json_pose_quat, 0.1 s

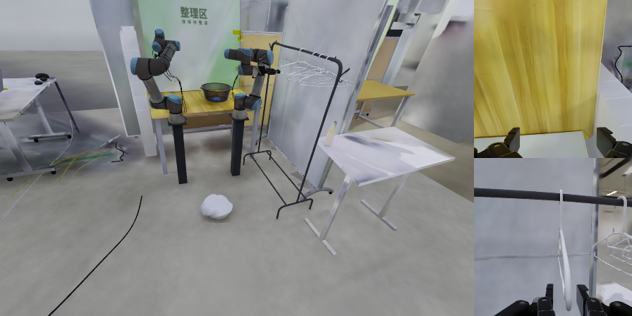R -300 -502 1223, -21 -98 1, -98 21 0, 30. L 375 357 1145, 47 -2 -88, 1 100 -2, 87. Camera -1921 381 1577, 78 -28 -55, -30 -95 6
{"right": {"position": [-0.300, -0.502, 1.223], "rotation": [0.551, 0.443, -0.549, 0.447], "gripper": 0.030}, "left": {"position": [0.375, 0.357, 1.145], "rotation": [0.242, 0.000, 0.970, -0.010], "gripper": 0.087}}

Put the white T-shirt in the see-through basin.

{"right": {"position": [-0.291, -0.461, 1.224], "rotation": [0.551, 0.442, -0.549, 0.446], "gripper": 0.034}, "left": {"position": [0.370, 0.383, 1.113], "rotation": [0.194, -0.006, 0.981, -0.011], "gripper": 0.070}}
